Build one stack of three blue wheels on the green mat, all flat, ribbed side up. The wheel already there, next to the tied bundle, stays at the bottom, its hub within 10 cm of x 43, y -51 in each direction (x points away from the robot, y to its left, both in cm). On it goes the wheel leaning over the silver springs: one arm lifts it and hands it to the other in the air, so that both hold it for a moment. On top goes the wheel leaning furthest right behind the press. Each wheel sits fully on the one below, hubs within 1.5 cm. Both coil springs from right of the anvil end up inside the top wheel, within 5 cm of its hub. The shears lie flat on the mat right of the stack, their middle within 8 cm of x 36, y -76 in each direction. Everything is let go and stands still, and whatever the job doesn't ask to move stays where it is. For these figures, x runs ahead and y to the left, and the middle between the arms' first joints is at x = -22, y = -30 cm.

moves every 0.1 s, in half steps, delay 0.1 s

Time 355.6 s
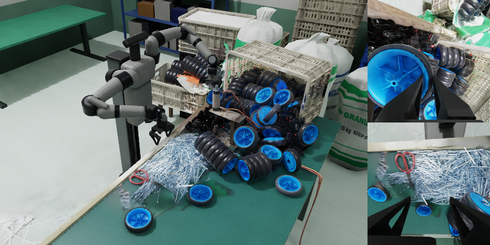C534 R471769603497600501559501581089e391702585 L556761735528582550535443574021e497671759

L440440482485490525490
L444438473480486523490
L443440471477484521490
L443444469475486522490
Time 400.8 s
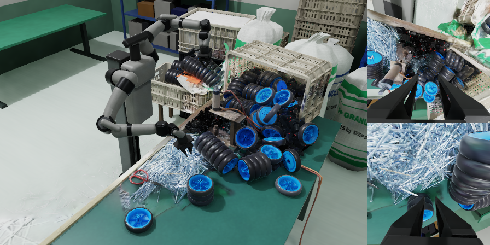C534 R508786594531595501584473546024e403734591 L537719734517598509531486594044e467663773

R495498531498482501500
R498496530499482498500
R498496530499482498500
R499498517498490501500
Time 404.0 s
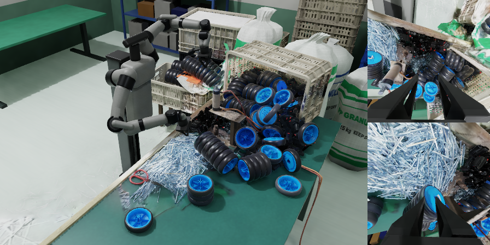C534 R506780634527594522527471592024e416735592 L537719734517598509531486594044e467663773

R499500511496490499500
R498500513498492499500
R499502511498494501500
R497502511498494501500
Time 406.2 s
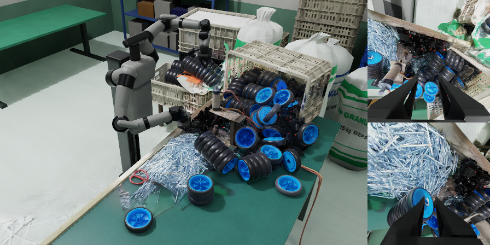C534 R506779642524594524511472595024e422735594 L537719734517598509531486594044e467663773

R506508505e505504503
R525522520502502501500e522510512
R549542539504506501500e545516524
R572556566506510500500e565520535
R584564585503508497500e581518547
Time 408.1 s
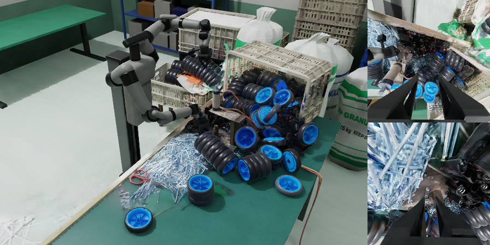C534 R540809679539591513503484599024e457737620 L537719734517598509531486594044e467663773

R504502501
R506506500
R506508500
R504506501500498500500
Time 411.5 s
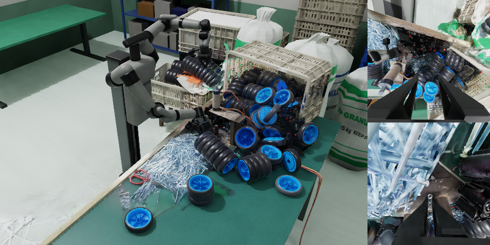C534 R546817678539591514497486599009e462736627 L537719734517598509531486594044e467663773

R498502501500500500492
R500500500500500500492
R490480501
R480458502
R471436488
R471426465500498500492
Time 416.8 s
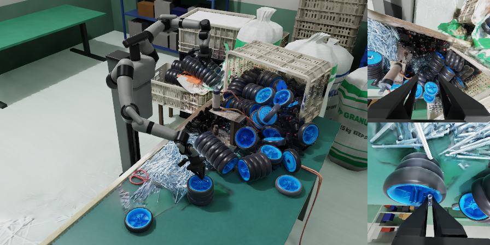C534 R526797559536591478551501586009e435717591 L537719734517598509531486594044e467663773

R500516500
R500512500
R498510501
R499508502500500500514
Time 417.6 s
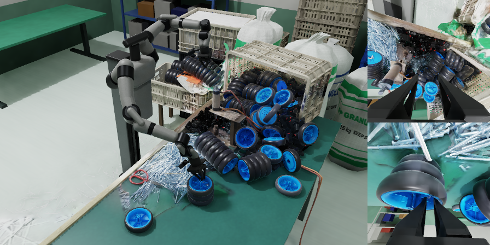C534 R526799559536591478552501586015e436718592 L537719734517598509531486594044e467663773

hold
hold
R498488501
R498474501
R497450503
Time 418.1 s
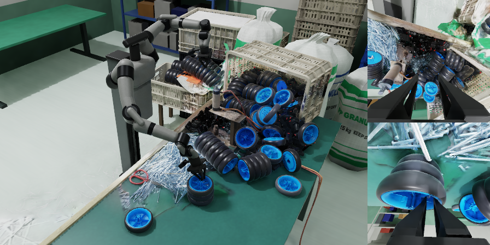C534 R526799559536591479551500586015e436718591 L537719734517598509531486594044e467663773

R497428503498498501500
R492418528492490502500
R481426554490484507500
R474436579489480512509
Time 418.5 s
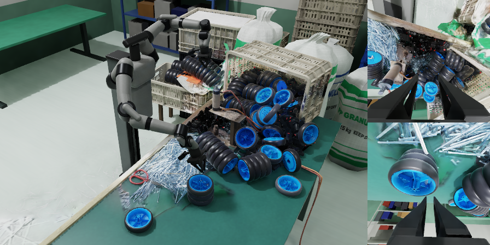C534 R526785564537591479548502588015e431711588 L537719734517598509531486594044e467663773

R470436582486480510509
R471430584486478510506
R471430584488478510500
R473430583488478510500
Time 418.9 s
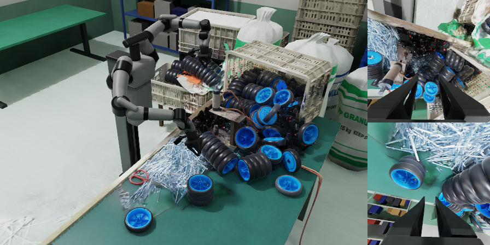C534 R520773583533592478533511594023e425702587 L537719734517598509531486594044e467663773

R473430585486478510500
R476432587486478510500
R477430589486478508500
R477430589486478508500
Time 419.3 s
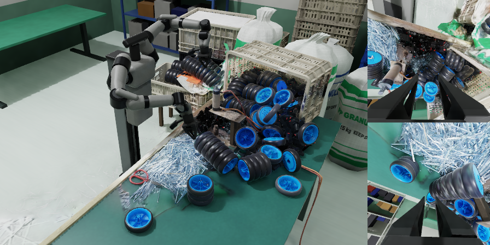C534 R515760601530592475518520596023e425692588 L537719734517598509531486594044e467663773

R478430594488476510500
R481430596488476508500
R480430594486476508500
R476432595486476510500
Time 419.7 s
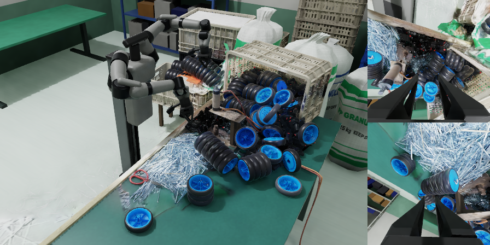C534 R510747619528592473501528596023e428681591 L537719734517598509531486594044e467663773

R478432594486476508500
R485446574489480505500
R488462552491486505500
R492484521495494504500
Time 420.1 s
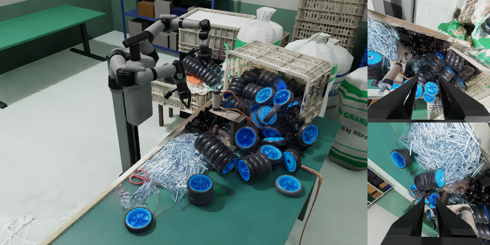C534 R506736636527592471486534593023e433670598 L537719734517598509531486594044e467663773

R495496506
hold
hold
hold
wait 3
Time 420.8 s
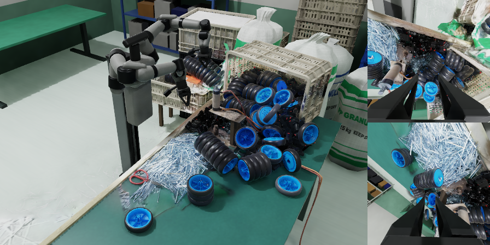C534 R506735638527592470484535592023e434668599 L537719734517598509531486594044e467663773

hold
R508510500502502499500e506508498
R530538502508508498500e524530495
R557578510516516497500e548564492
R577622521526524496500e564598491
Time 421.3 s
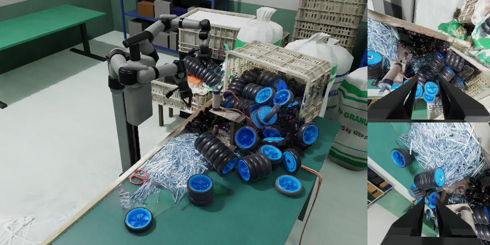C534 R510738637527592470489534593023e437672599 L537719734517598509531486594044e467663773

R588654536532528495500e573626499
R590676555534528494500e572646512
R583688575535528492500e567656530
R573686595534526490500e554658546
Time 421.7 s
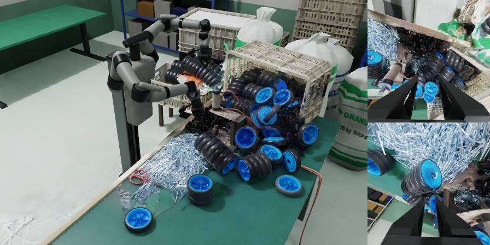C534 R528768642527595482511516598023e449695600 L537719734517598509531486594044e467663773

R559670605532524488500e541648559
R546644611528520488500e528630567
R532612607524516489500e518606566
R523578591520512490500e510578555
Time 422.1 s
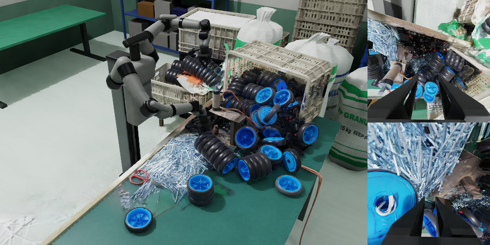C534 R540800658533594493528497596023e457721610 L537719734517598509531486594044e467663773

R514544561512506492500e505546536
R507516529507502496500e501520516
R506500513
R506498505
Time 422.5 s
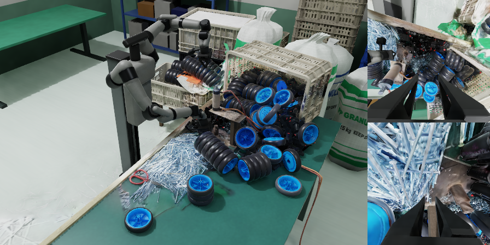C534 R542809667536593498531490594023e458730616 L537719734517598509531486594044e467663773

R506496505
R506496505
R506496505
R504498505
R503498503
hold
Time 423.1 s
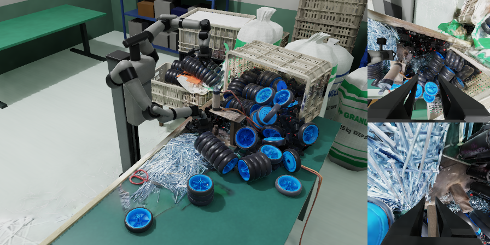C534 R542809668536593499531489594023e458730616 L537719734517598509531486594044e467663773

hold
hold
R508500498e503500503
R525504493499500496500e512498513
R546508486e523496527
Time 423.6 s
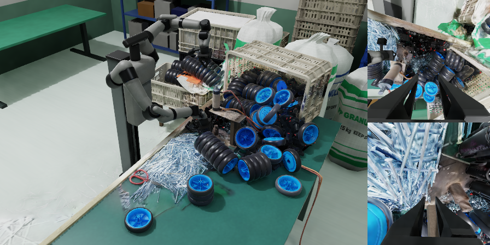C534 R544809668537593499532488594023e459730617 L537719734517598509531486594044e467663773

R556512483499500496500e532494538
R557510487e534492544
R544514495501500502500e535490546
R535512498e532488545
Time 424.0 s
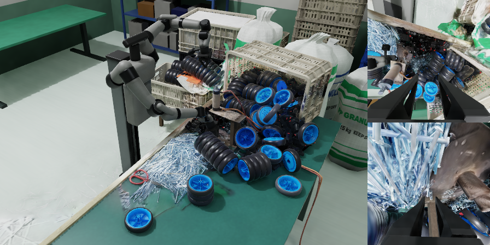C534 R554811663539592497532489594023e464729624 L537719734517598509531486594044e467663773

R522512504503500503500e524488537
R510508505e516492525
R503502503e507496510
hold
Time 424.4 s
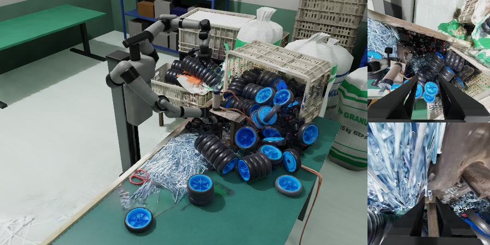C534 R559813663538592499533488593023e469727630 L537719734517598509531486594044e467663773

hold
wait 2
R502504499
R506504498
R508504498
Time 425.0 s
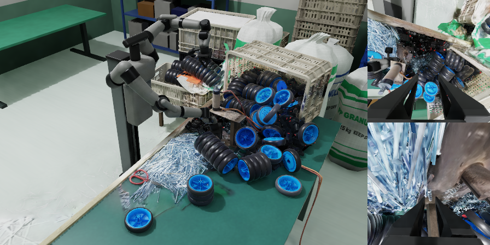C534 R559814663538593499533488594023e469727631 L537719734517598509531486594044e467663773

R510502499
R509504502
R507504502
R502504506
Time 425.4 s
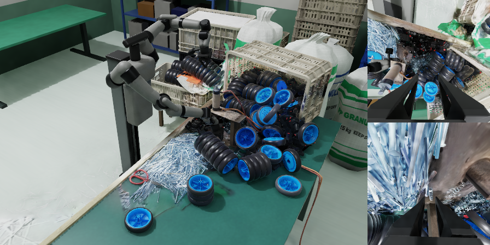C534 R560815662538593498533488594023e471726634 L537719734517598509531486594044e467663773

R501506502
R499506502
R500506500
R501504502
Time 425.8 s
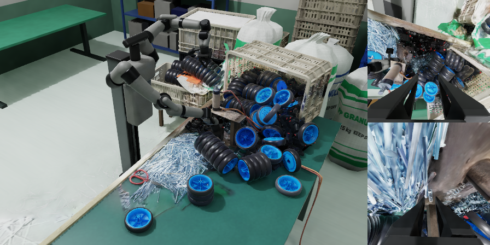C534 R561815662538593498533488594023e471726635 L537719734517598509531486594044e467663773

R501504502
R501504502
R500506500
R500506500
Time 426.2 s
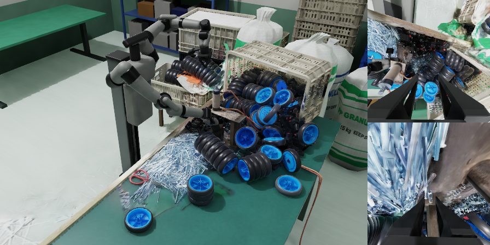C534 R561816662538593498533488594023e472726636 L537719734517598509531486594044e467663773

R501504502
R501504502
R501504502
R498506501
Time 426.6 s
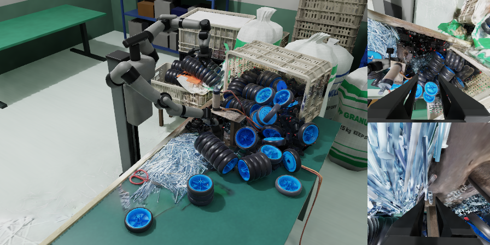C534 R561817662538593498533488594023e472726636 L537719734517598509531486594044e467663773

R498506501
R498506501501500502476
R500500500500500500476
R500500500500500500489
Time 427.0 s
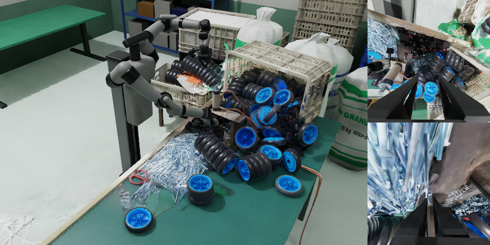C534 R561817662538593498533489594010e472725637 L537719734517598509531486594044e467663773

R500502500500500500492
R501500498500500500492
R499500498500500500492
hold
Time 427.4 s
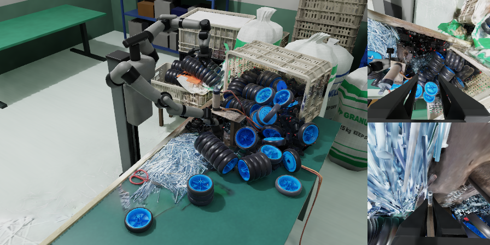C534 R561817662538593498532488594009e472725636 L537719734517598509531486594044e467663773

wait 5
R482488503
R463476509
R440460508
R429454499
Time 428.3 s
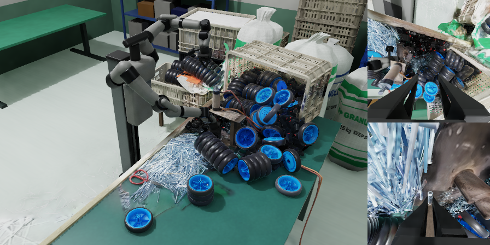C534 R556813667538593501531486594009e468727629 L537719734517598509531486594044e467663773

R430440477498494494492
R440428453503488489492
R450420425504486484492
R454420424505482482492
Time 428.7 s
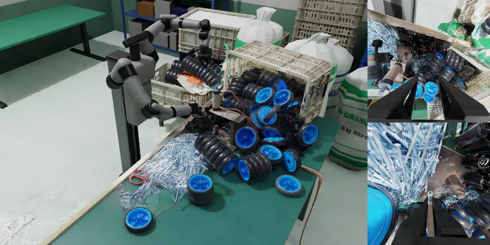C534 R543799664543590505524483595009e456722610 L537719734517598509531486594044e467663773

R453420428505480482492
R452418431505480482492
R453416428505480482492
R454416430505480482492
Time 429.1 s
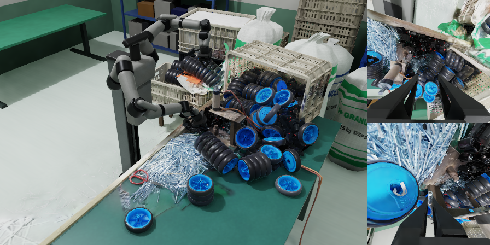C534 R534782652553583518508474596009e441710595 L537719734517598509531486594044e467663773

R460424437504482484492
R464430444504484484492
R481458466501492489492
R493486483
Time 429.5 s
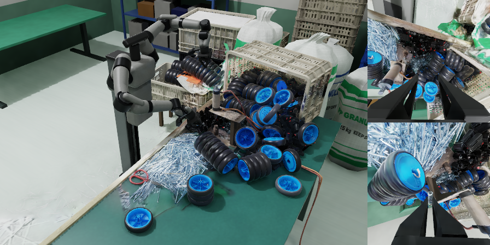C534 R525769642558576528494470595009e428699589 L537719734517598509531486594044e467663773

hold
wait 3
R508502491e504502501
R522508462494504500492e506504500
R540514417488512502492e511510501
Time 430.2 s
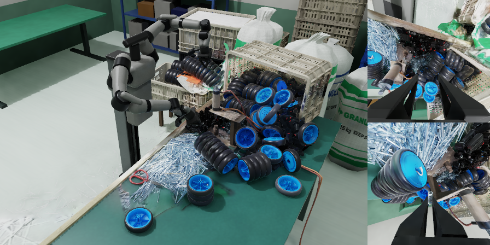C534 R526768640559576527493472596009e427697589 L537719734517598509531486594044e467663773

R549520372482520501492e513514500
R549526343480524504492e515518500
R540532321481528508492e517522501
R525532306484534511492e520524502
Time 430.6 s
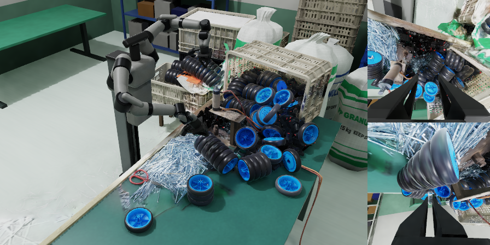C534 R536771612560579508507485599009e429700589 L537719734517598509531486594044e467663773

R503538303488536514492e520526502
R478544310493538517492e518526503
R454550326496540520492e518526503
R436554350500536521492e516524504
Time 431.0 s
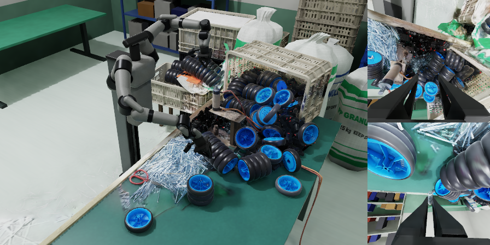C534 R535777571551584485534496594009e433704589 L537719734517598509531486594044e467663773

R430554379504532520492e514524504
R429550411507528517492e511520503
R443542444508522514492e509516503
R465528473507512508492e507512502
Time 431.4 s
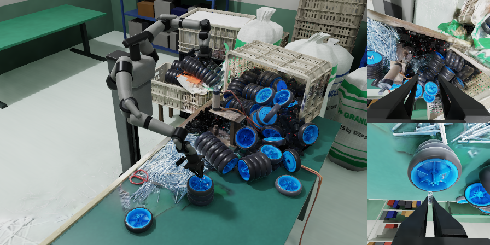C534 R522786547536590476554501584009e435707589 L537719734517598509531486594044e467663773

R488514495e502506501
R499508504
R501504504
R501502504
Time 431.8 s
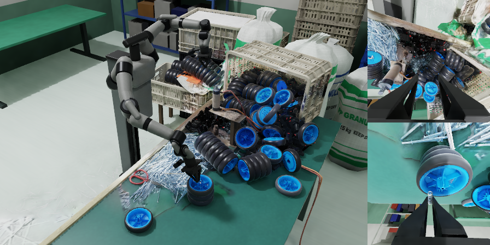C534 R519788545533591476557500582009e435709590 L537719734517598509531486594044e467663773

hold
hold
R498514501
R496526501
R497534503
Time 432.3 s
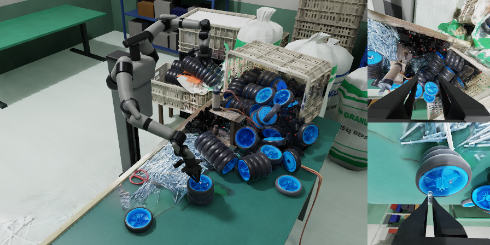C534 R519789545533592477557500582009e436709590 L537719734517598509531486594044e467663773

R499528504
R501526502
R502526499
R500520500
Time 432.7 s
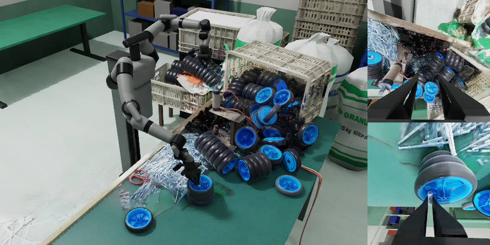C534 R518795545532592477557500582009e437712591 L537719734517598509531486594044e467663773

R499518504
R502516501
R500518500
R501516502
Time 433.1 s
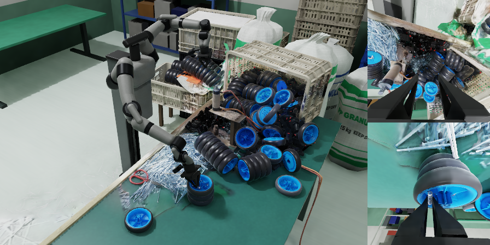C534 R518798545532592477557500582009e438714591 L537719734517598509531486594044e467663773

R501512502
R502508499
R502504499499500498514
R502502499498500501507
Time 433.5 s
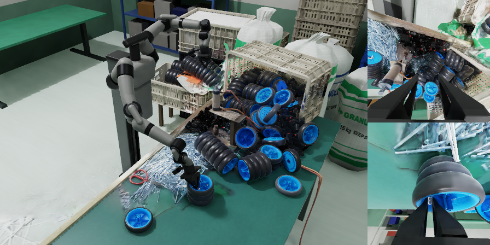C534 R517800546532592478557500582010e438715592 L537719734517598509531486594044e467663773

R502502499498500501505
R502500499
hold
hold
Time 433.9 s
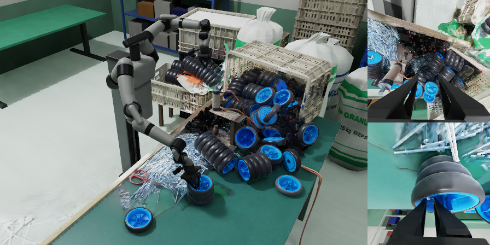C534 R518800546533592478557500582016e438715592 L537719734517598509531486594044e467663773

hold
R499488498
R499476498
R496452499
R491432497
R464422492500506500500
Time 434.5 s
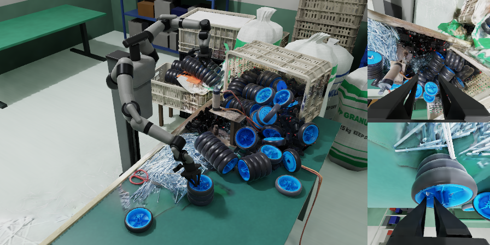C534 R518795547533592478557500582016e434712590 L537719734517598509531486594044e467663773

R437426492500508500500
R407436490499512502519
R394438488499514504519
R397434489499512502511
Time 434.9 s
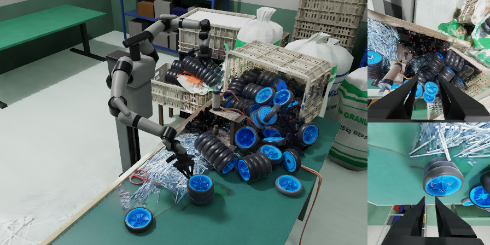C534 R506782548532592478561499580028e420702586 L537719734517598509531486594044e467663773

R400432488498512501500
R422448492498510501500
R443464492499508502500
R474482495
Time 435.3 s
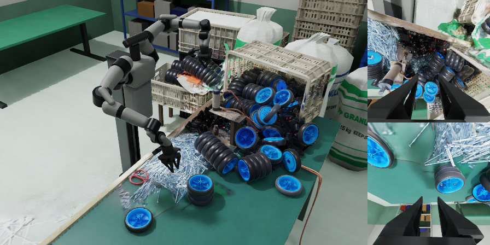C534 R490771547529592475566499575034e404690586 L537719734517598509531486594044e467663773

R492492502
hold
hold
hold
hold
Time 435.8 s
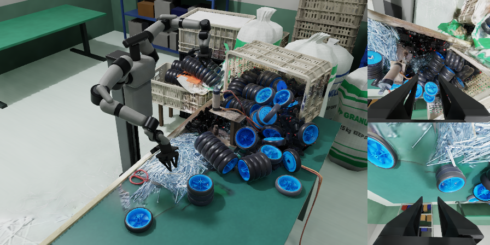C534 R488770547529592475566500575034e402688586 L537719734517598509531486594044e467663773

hold
hold
hold
R487516500e494504500
R453556504497500505500e475512501
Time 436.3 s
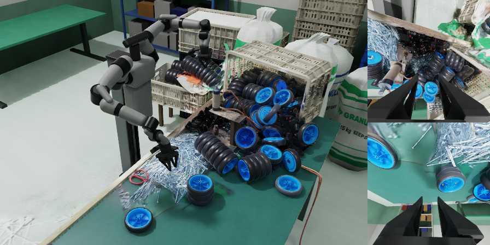C534 R488769547529592475567500575034e401688587 L537719734517598509531486594044e467663773

R407606518495496510500e455520503
R363650545498492515500e438524508
R340660578502486514500e431518514
R341638604505482511500e435506520
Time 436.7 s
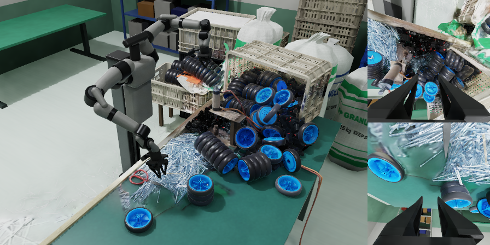C534 R470789553526592472563506577034e393690588 L537719734517598509531486594044e467663773

R355610627511480507500e444494521
R380576630513480502500e458486519
R409546613513482500500e471484515
R445522573510488499500e484488509
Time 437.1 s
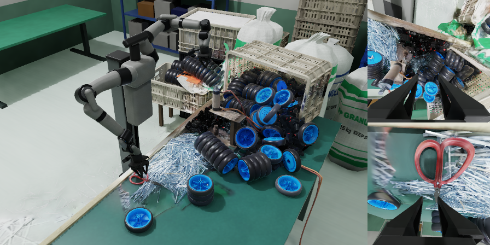C534 R445808577526595481552503585034e383690591 L537719734517598509531486594044e467663773

R478508530504496499500e495496504
R497502505
hold
hold
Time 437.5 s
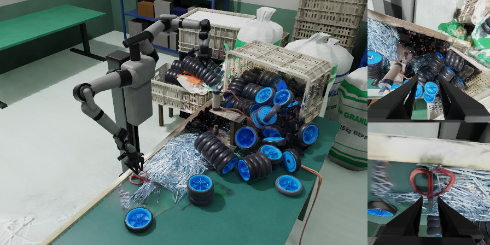C534 R440810584527595485550500587034e382689592 L537719734517598509531486594044e467663773

hold
hold
hold
hold
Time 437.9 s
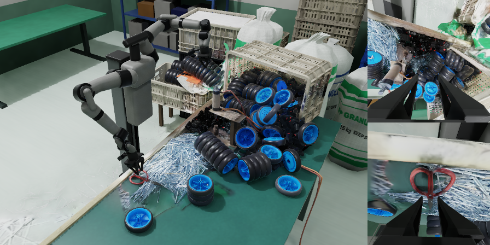C534 R440810584527595485549500587034e382689592 L537719734517598509531486594044e467663773

R501514502
R502526499
R502532499
R503532497
